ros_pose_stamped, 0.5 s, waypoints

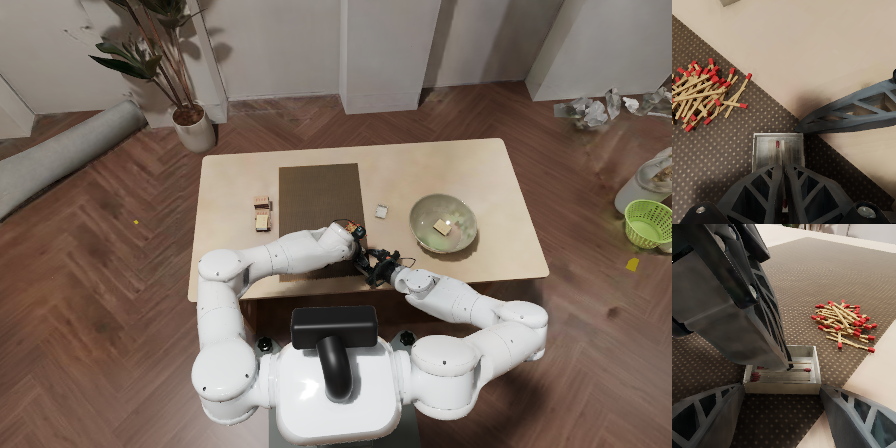R 454 -97 8, 64 61 -47, 69 -72 0, 49. L 460 -80 28, 30 -32 -90, -73 -69 0, 1. Camera -118 -1 1262, 49 -1 -87, -3 -100 -1
right_pose: {position: {x: 0.4536, y: -0.0972, z: 0.0083}, orientation: {x: -0.797, y: -0.318, z: -0.477, w: 0.192}}
right_gripper: {position: 0.0493}
left_pose: {position: {x: 0.4602, y: -0.0799, z: 0.0282}, orientation: {x: 0.895, y: -0.385, z: 0.208, w: 0.092}}
left_gripper: {position: 0.0007}

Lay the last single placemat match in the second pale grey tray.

right_pose: {position: {x: 0.4534, y: -0.0970, z: 0.0084}, orientation: {x: -0.797, y: -0.319, z: -0.476, w: 0.192}}
right_gripper: {position: 0.0471}
left_pose: {position: {x: 0.4614, y: -0.0816, z: 0.0211}, orientation: {x: 0.893, y: -0.387, z: 0.209, w: 0.090}}
left_gripper: {position: 0.0000}
